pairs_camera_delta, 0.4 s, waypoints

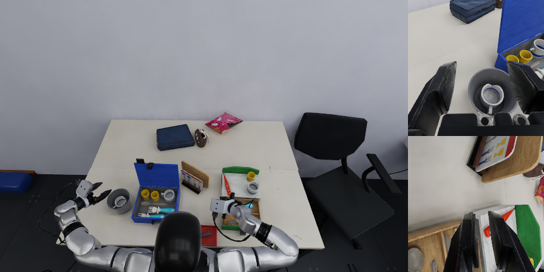R 74 289 920, -40 -2 91, 15 -99 4, 16. L -436 226 895, 48 -34 81, 85 40 -34, 57. Camera 1008, 1 -66 -75

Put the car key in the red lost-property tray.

R: position x=+76 y=+16 z=+5 rotation rx=-30.2 ry=+10.3 rz=-5.9 grip=-1 | L: position x=-1 y=-1 z=-1 rotation rx=+0.4 ry=-0.2 rz=-0.2 grip=-1
